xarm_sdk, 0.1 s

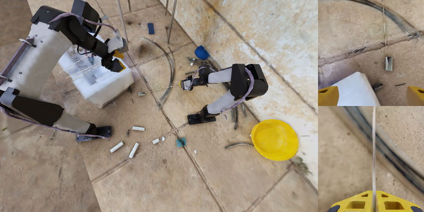R 280 -259 23, 31 70 -64, 81 16 56, 1. L 291 110 283, 5 -62 -79, -100 -8 0, 61. Camera -82 24 702, 29 -13 -95, -15 -98 9
right.set_servo_cartesian([280.2, -258.9, 22.7, 138.6, -31.3, 125.8])
right.set_gripper_position(10)
left.set_servo_cartesian([290.7, 109.7, 282.6, -179.8, -38.2, -85.5])
left.set_gripper_position(552)

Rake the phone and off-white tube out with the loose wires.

right.set_servo_cartesian([265.5, -258.8, 22.8, 138.4, -30.3, 126.1])
right.set_gripper_position(0)
left.set_servo_cartesian([291.0, 109.8, 282.4, -179.8, -38.2, -85.6])
left.set_gripper_position(557)
